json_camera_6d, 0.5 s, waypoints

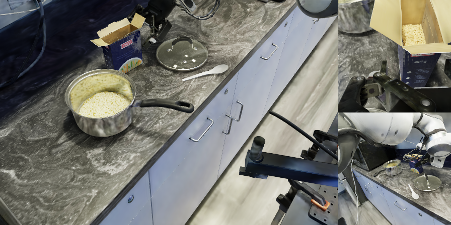R -103 -214 1026, -59 81 4, -69 -52 50, 83. Camera 699, 0 -67 -75
{"arm": {"position": [-0.103, -0.214, 1.026], "rotation": [-0.426, -0.269, -0.864, -0.689, -0.522, 0.502], "gripper": 0.083}}

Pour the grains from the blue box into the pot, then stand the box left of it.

{"arm": {"position": [-0.110, -0.204, 1.031], "rotation": [-0.420, -0.256, -0.871, -0.687, -0.538, 0.489], "gripper": 0.043}}
